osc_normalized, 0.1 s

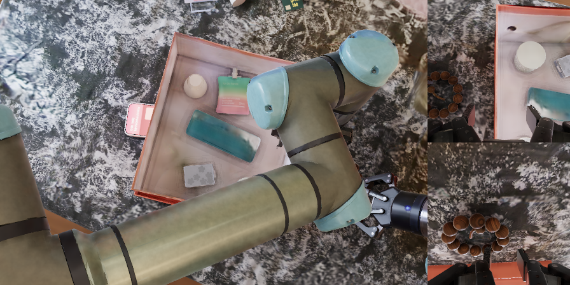R 448 -276 61, -7 65 -75, -100 -10 0, 36. L 489 -125 145, -26 0 -96, -18 98 5, 68. Camera 305 -24 959, 15 7 -99, 42 -91 0

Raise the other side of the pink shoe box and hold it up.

[-0.001, 0.016, 0.102, -0.104, -0.009, -0.001, -0.18, -0.003, 0.017, 0.054, 0.002, 0.001, -0.054, -1.00]
